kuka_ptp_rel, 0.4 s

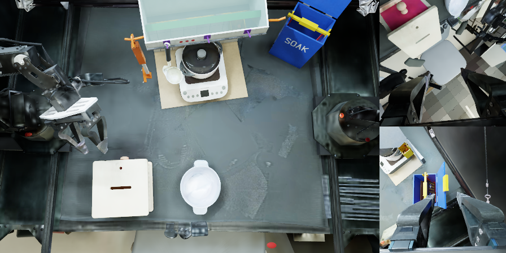R joints -101 -16 13 39 84 -71, 317 -391 308, 26 57 -78, 88 -48 -6, 37. L joints 12 -37 42 -49 71 -54, -109 223 268, -65 -41 -64, -2 -83 55, 54. Camera -177 14 870, 20 0 -98, 2 -100 0

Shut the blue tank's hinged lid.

R: PTP_REL {A1 0.99, A2 0.39, A3 1.32, A4 -0.02, A5 -1.81, A6 -0.11}
R: GRIP(37.4)
L: PTP_REL {A1 0.01, A2 -0.04, A3 0.07, A4 -0.01, A5 -0.01, A6 0.03}
L: GRIP(54.8)
